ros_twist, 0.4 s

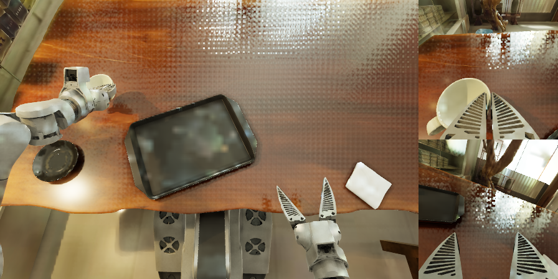R 361 -258 104, 93 0 -37, 13 -94 31, 119. L 699 364 110, 76 -5 -64, -7 -100 0, 9. Camera 216 -1 753, 41 2 -91, 2 -100 -1

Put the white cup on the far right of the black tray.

right_twist: {linear: {x: 0.000, y: 0.000, z: 0.000}, angular: {x: 0.00, y: 0.00, z: 0.00}}
right_gripper: {position: 0.119}
left_twist: {linear: {x: -0.014, y: -0.051, z: 0.002}, angular: {x: 0.01, y: 0.00, z: -0.07}}
left_gripper: {position: 0.000}
